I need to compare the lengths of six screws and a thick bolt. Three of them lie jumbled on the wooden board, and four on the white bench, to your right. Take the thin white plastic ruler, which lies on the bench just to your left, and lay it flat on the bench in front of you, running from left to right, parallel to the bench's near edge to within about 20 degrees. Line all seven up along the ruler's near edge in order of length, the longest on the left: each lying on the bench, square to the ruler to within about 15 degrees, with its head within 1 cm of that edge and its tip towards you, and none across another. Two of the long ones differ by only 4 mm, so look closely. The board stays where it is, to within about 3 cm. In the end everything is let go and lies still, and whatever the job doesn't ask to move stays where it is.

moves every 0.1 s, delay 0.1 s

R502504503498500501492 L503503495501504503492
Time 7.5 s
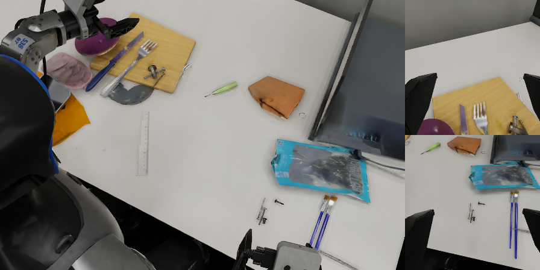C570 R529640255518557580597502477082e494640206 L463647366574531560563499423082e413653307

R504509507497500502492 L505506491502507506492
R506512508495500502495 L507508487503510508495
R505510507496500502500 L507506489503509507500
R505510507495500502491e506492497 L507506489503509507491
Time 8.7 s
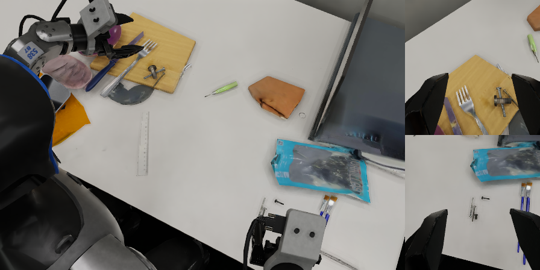C570 R532651262510569572597508478057e501637208 L468655355579547539535517408060e406649308

R505509506495500501491 L503506490504509507491
R506511507494500501495 L504507488504511509495
R505508504496501500500 L503505491503508506500
R504508504496501500491 L503505491503508506491
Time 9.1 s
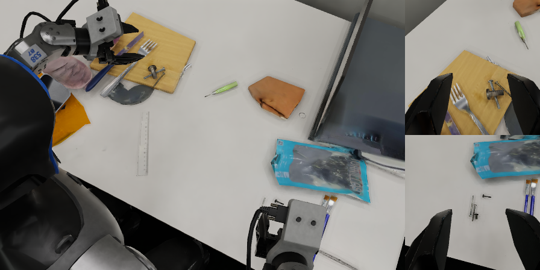C570 R533654264508573568597510479049e504637210 L470657351579552532524522405051e404647309

R505508506495501500491e508494503 L503505490504509507491
R505510507494500501494e510493505 L503507488504511509495
R501507506497499502500 L502503492503507506500
R500507506497500502500 L502503492503508506500
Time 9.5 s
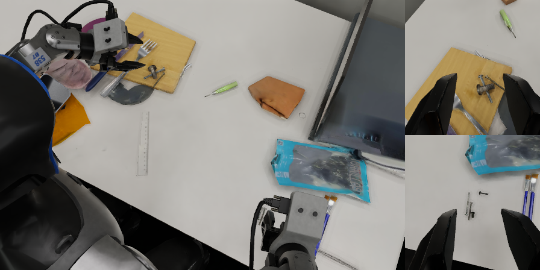C570 R534658266508577563597509477040e506636211 L471660347577559524509527404043e403645311

R502507506496500501500 L502505491504509507500
R502509507495500501500 L502506489505511508500
R502510506494500501500 L502507488505512508500
R502510506494500501500 L502506488505512509500
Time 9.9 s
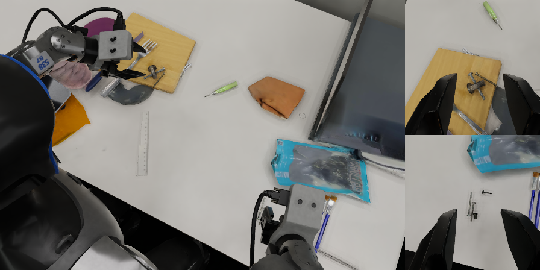C570 R534661268505581559597511477040e509636214 L472663343574565517495530405043e402642313

R503509506494500501500 L502506489505512509500
R504509505494501500500 L501507488504512509500
R504509505494501500500 L500508488504512509500
R504508504494501500500e508495507 L500506489505511508500
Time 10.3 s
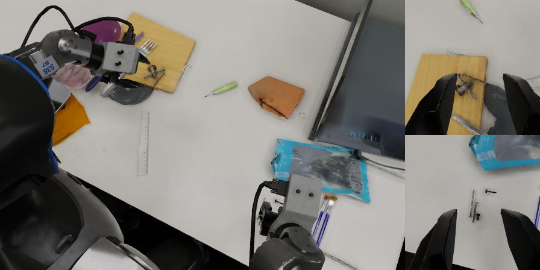C570 R534665270502585553596512476040e511636217 L472666338568573509477532408043e403639315

R504508504494501500500e508494507 L500506489505512508500
R500507505494500501500 L500507489505513509500
R499507506495500501500 L500506490505512508500
R500506505495500501500 L499507490505512509500
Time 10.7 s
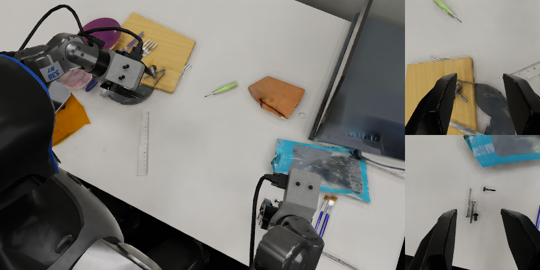C570 R535669271502589546596511474040e514635220 L473668333561579502459533415043e404637317

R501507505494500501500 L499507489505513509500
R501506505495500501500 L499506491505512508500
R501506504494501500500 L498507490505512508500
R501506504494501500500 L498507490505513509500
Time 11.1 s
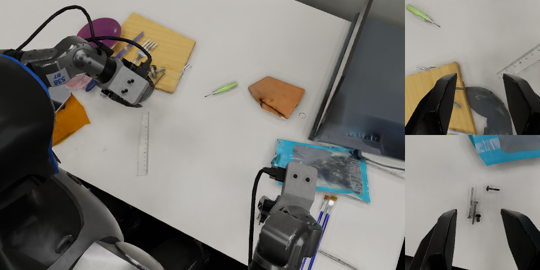C570 R534672272501592540596511473040e516634224 L473671328552585497443532424043e406635320

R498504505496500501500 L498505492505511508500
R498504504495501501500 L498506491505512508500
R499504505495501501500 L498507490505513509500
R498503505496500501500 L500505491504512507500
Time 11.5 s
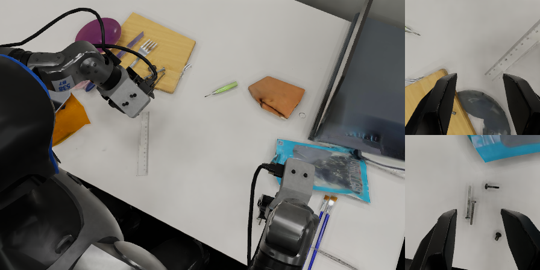C570 R534675273501595532595509471040e518633227 L472674324542590493429528436043e408634321

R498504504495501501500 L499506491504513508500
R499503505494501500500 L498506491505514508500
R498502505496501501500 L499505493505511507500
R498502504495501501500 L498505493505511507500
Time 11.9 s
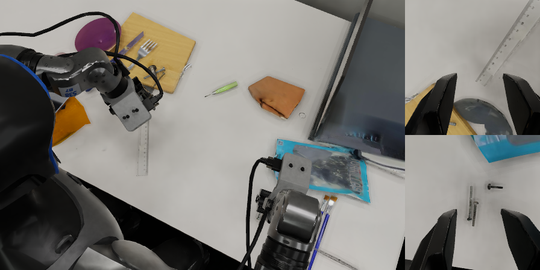C570 R534677274500597525595508469040e520631230 L471676319532594491417523450043e412633323

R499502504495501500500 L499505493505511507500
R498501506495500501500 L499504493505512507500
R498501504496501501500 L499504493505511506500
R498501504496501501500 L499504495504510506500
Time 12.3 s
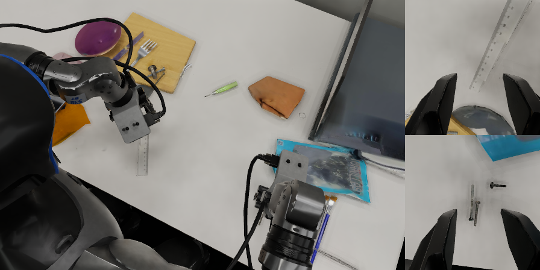C570 R533679274499598518594506468040e521630233 L470678316522597491408517464043e415633324

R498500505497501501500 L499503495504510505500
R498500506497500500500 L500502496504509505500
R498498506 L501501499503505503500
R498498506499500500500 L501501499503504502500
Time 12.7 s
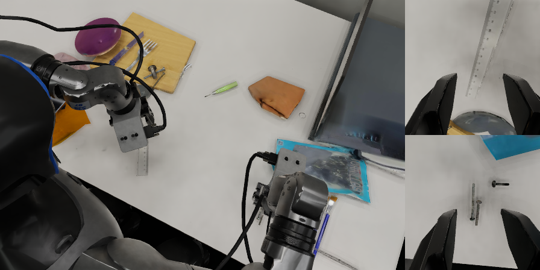C570 R532680274499599511594505466040e522629236 L470680313514599492404512476043e418632325

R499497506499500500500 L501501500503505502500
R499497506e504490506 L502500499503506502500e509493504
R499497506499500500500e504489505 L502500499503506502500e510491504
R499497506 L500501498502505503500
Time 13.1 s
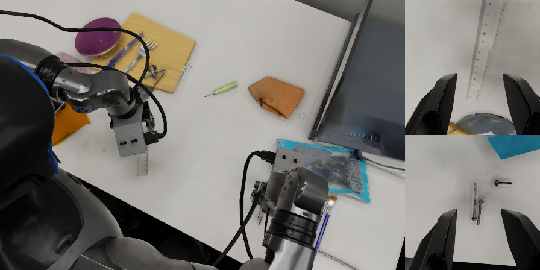C570 R532681274499600508594503466040e522628238 L469680312510599495402509483043e421632325

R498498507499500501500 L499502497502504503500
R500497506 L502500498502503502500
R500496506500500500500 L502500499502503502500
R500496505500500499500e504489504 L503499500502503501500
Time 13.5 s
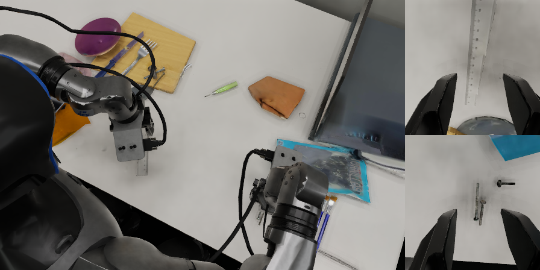C570 R531681274498600505594503465040e523626239 L468682310505600495401505489043e423630326

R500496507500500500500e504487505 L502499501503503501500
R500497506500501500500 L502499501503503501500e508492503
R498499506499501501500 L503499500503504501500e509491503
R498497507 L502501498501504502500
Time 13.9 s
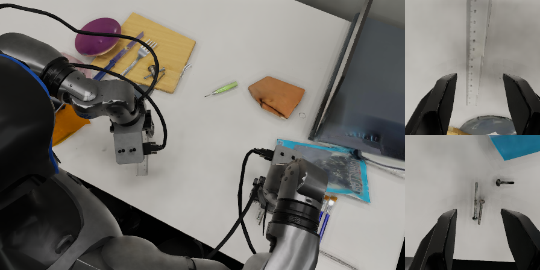C570 R531682274499600501594502465040e524624241 L468682310503600498400503494043e425630326

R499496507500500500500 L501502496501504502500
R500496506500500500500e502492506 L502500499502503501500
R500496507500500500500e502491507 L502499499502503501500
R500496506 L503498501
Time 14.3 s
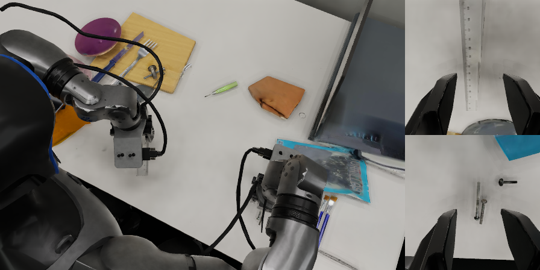C570 R531682274499600499594501465040e524624242 L468683308499600498400499499043e427629327

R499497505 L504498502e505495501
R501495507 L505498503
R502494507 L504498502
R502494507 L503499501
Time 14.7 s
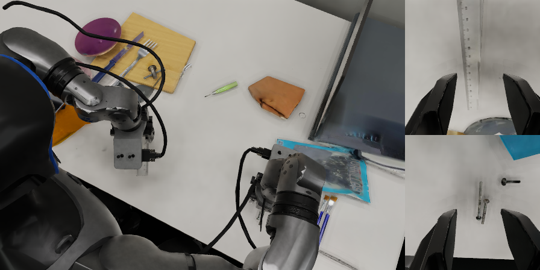C570 R531683274498600497594501465040e524623243 L468683308498600500400498502043e428628327

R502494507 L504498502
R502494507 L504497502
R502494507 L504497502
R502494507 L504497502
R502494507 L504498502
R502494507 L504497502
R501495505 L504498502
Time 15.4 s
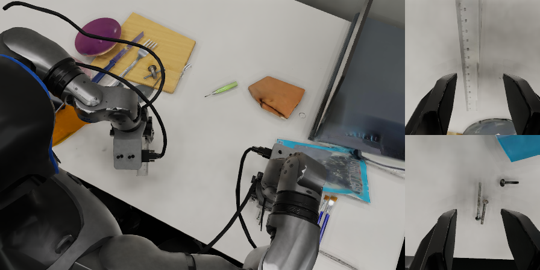C570 R531682275498600498594501465040e524622243 L467683308498600499400498501043e428628327

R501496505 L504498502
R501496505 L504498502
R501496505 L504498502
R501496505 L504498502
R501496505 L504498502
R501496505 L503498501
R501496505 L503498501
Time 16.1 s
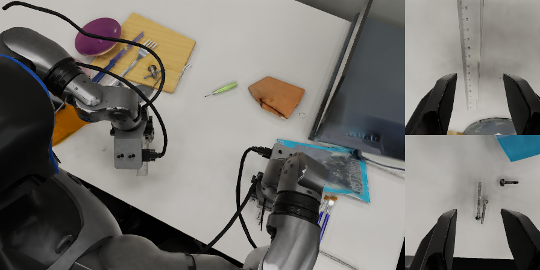C570 R531682275498600498594501465040e524622243 L468683308498600500400498501043e428628327

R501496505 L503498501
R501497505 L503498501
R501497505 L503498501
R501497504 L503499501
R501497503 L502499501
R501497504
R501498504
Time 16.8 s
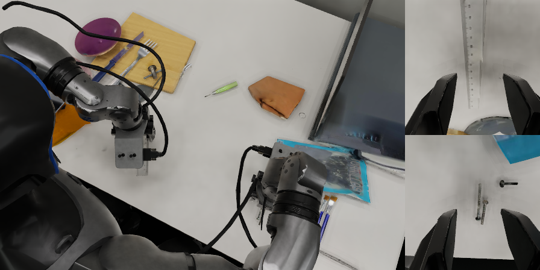C570 R531682275498600498594501465040e524622243 L468683308499600500400499500043e428627327

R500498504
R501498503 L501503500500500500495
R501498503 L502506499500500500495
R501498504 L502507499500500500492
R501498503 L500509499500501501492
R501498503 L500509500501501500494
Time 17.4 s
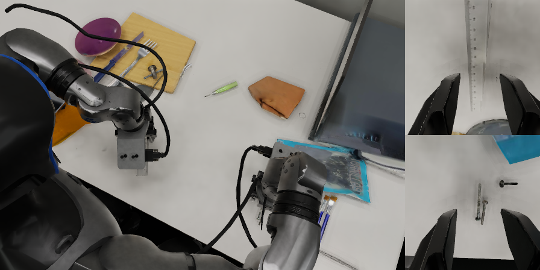C570 R531682275498600498594501465040e524622243 L469683308499600500400499500037e429628327

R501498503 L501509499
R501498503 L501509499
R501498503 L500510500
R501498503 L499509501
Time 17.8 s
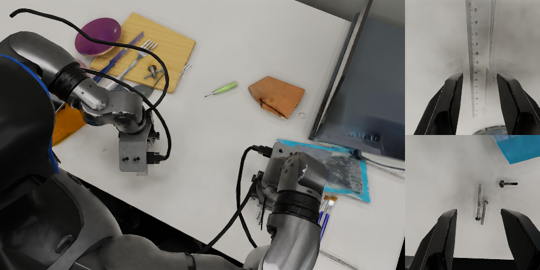C570 R531682275498600498594501465040e524622243 L470686308500600500400500501032e430629326

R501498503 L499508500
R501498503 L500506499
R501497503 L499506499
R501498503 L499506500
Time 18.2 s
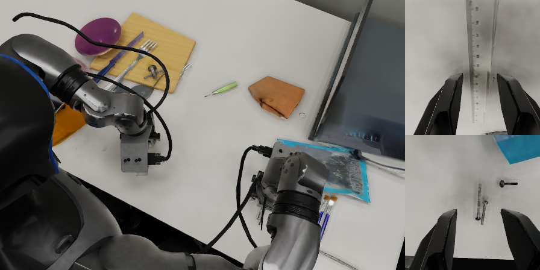C570 R531682275498600498594501465040e524622243 L470688308500600500400500500032e430630326

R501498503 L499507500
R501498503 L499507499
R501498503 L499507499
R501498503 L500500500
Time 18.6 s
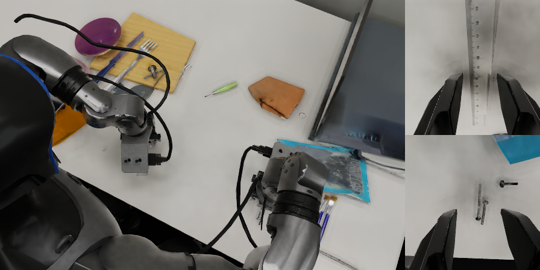C570 R531682275498600499594501465040e524622243 L470689308499600500400499501032e430631325

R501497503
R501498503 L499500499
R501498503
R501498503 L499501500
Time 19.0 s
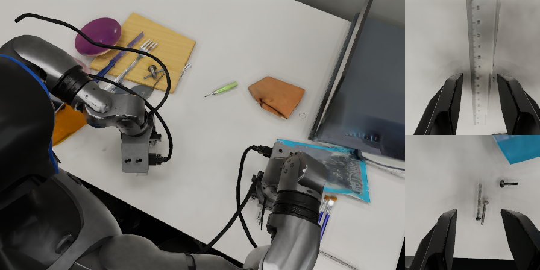C570 R531682275498600499594501465040e524622243 L470689308500600501400500501032e430631325

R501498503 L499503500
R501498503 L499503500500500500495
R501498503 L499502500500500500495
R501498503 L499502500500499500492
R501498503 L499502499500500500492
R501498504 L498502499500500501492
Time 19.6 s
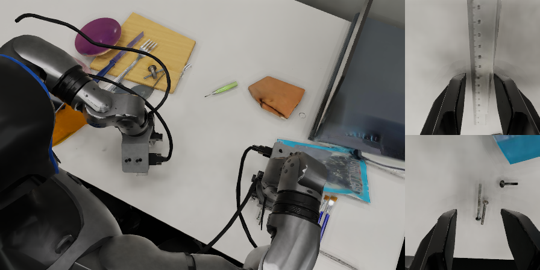C570 R531682275498600499594501465040e524622243 L470689308500600501400500501024e430631325

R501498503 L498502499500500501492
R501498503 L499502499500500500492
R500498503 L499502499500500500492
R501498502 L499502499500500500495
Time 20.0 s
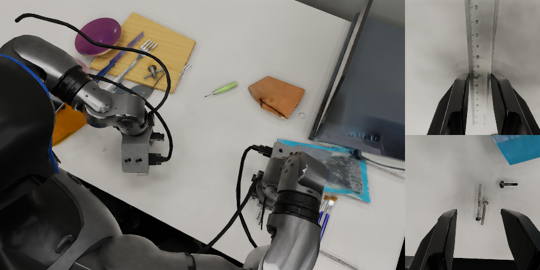C570 R531682275498600499594501465040e524622243 L470689308500600501400500501019e430631325

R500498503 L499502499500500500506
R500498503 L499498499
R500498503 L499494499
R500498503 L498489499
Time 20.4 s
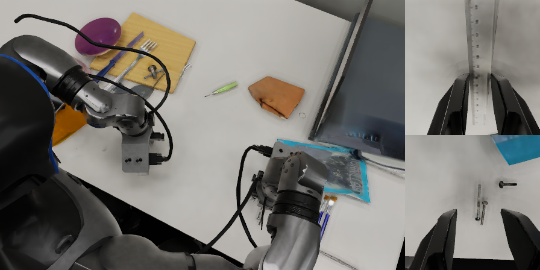C570 R531682275499600499594501465040e524622243 L470689308500600501400500501019e430631326

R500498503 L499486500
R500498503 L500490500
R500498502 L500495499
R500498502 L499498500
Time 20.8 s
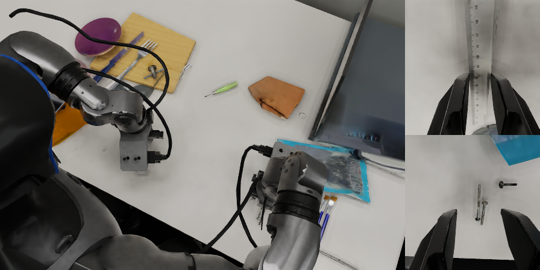C570 R531682275499600499594501465040e524622243 L470686308501600501400501501019e430629326

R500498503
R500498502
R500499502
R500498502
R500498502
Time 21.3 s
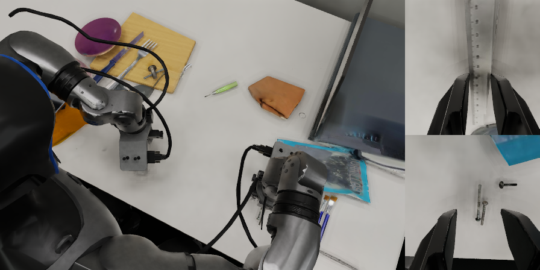C570 R531682275499600499594501465040e524622243 L470685308500600501400500501019e430629326

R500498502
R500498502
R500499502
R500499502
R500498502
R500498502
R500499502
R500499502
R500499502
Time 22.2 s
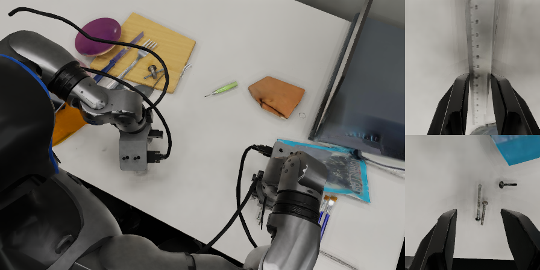C570 R531681276498600499593501465040e524622243 L470685308500600501400500501019e430629326

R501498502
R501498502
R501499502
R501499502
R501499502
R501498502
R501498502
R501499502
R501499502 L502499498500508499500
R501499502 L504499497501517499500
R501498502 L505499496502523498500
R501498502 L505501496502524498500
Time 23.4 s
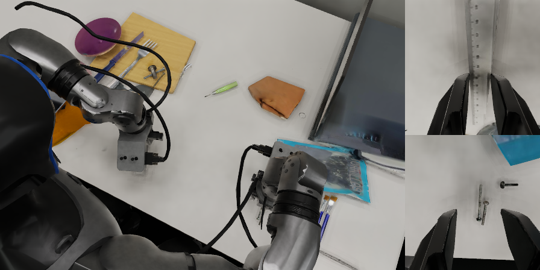C570 R531681276498600499593501465040e524622243 L471684308501600501400501508019e430628326

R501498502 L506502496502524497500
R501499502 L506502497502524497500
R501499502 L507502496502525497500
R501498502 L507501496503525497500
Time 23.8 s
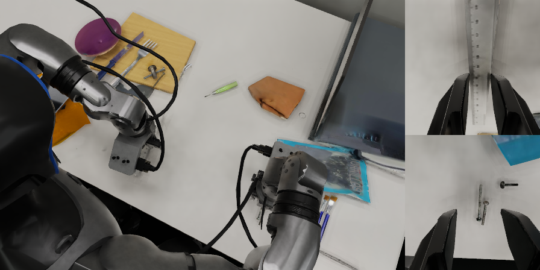C570 R531681276498600499593501465040e524622243 L473684306504600502407503536019e431626327

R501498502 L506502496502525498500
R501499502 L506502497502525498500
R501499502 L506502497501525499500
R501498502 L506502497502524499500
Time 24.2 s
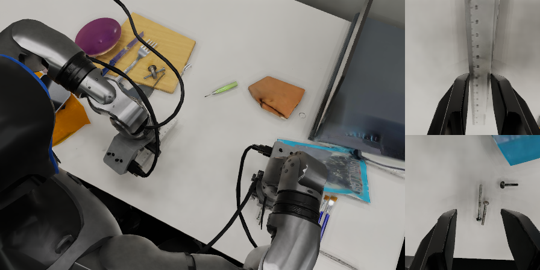C570 R531681276498600499593501465040e524622243 L476684305509600503424506564019e434623327

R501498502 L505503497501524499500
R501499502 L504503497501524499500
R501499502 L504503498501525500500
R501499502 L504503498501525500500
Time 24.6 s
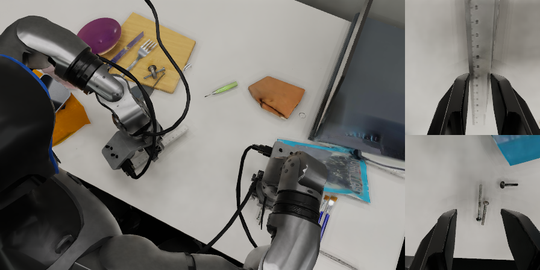C570 R531681276498600499593501465040e524622243 L478684303512599501445506583019e437621327

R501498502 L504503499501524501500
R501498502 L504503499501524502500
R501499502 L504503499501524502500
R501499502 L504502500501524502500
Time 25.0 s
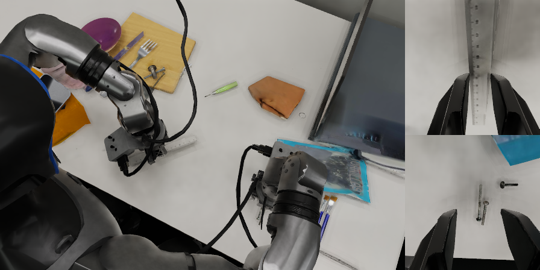C570 R531681276498600499593501465040e524622243 L480684302512599498472506596019e441619326

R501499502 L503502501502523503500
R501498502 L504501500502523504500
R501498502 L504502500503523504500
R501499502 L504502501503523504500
